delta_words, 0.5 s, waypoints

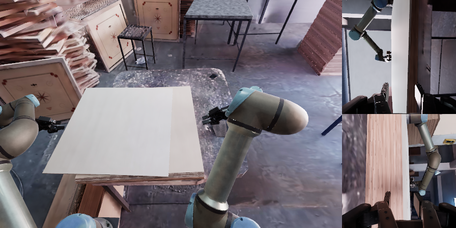R 179 813 631, -96 16 -25, -16 -99 1, 40. L -659 811 605, 99 10 3, -10 100 1, 46. Camera 895, -2 77 64, 100 2 0

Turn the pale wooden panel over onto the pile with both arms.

R left 2 down 1 away 1 tipleft 2 close 5 L right 2 down 5 away 3 tipaway 0 open 1
